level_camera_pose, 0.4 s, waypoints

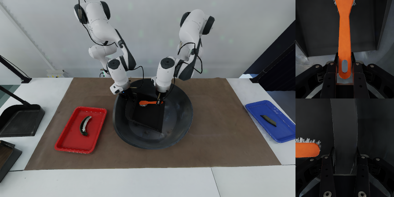R -112 706 485, 18 98 -4, -96 19 19, 40. L 102 662 437, 0 100 -1, 30 1 95, 24. Camera 803, 2 81 58, 100 -3 0
R472677371518598496404519519040 L525666359500600499530501595024

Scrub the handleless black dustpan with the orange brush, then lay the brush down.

R472678372518598496404518519000 L524668356500600500533499594000
